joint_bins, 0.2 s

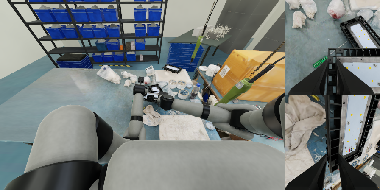R joints -31 32 -65 -111 -36 73 -40, 515 -82 110, 50 -8 -86, 85 -13 51, 27. L joints 7 -16 -11 -109 -28 65 -12, 612 76 120, 68 -9 -72, -14 -99 -1, 21. Torso joints 720. Base. Camera 64 61 647, 70 0 -72, 1 -100 0

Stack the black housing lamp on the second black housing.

128 128 128 128 128 128 128 20 128 128 128 128 128 128 128 22 128 134 134 127
